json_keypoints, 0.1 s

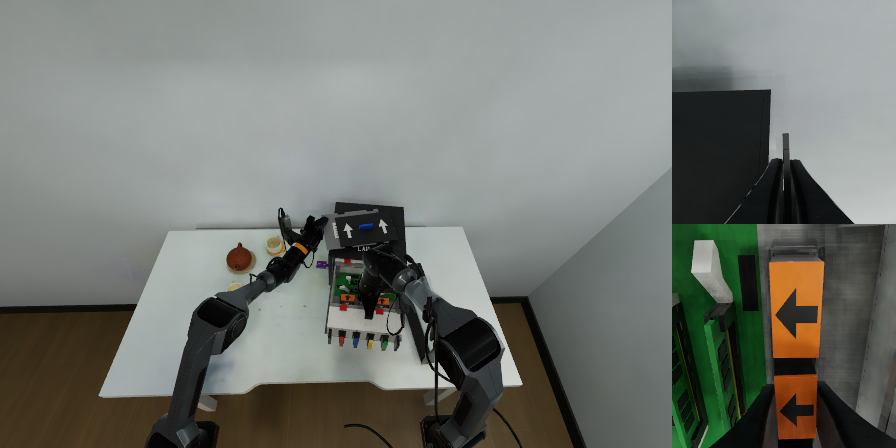R 328 -136 145, 3 7 -100, -99 10 -3, 20. L 587 -19 195, 84 -54 0, 0 0 100, 3. Camera -51 -34 945, 64 -2 -77, -3 -100 1
{"right": {"points": [323.8, -144.9, 264.3, 347.7, -138.0, 145.2, 308.3, -133.9, 144.2]}, "left": {"points": [486.6, 46.2, 195.5, 587.5, -18.8, 206.9, 587.4, -18.9, 184.1]}}

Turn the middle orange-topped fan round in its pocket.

{"right": {"points": [322.8, -144.9, 271.8, 344.1, -137.7, 152.6, 309.9, -134.3, 151.7]}, "left": {"points": [486.5, 46.2, 195.6, 587.4, -18.8, 205.5, 587.3, -18.9, 185.5]}}
